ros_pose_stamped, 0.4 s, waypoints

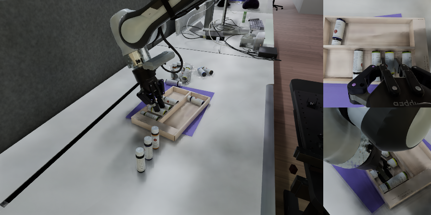R 631 69 36, -45 10 -89, 20 98 0, 29. Camera 371 687 478, 31 -77 -55, -93 -37 0
pose: {position: {x: 0.6312, y: 0.0690, z: 0.0363}, orientation: {x: -0.100, y: -0.966, z: -0.025, w: 0.236}}
gripper: {position: 0.0288}

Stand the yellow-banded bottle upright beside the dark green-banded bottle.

pose: {position: {x: 0.6480, y: 0.0785, z: 0.0443}, orientation: {x: -0.099, y: -0.966, z: -0.024, w: 0.237}}
gripper: {position: 0.0292}
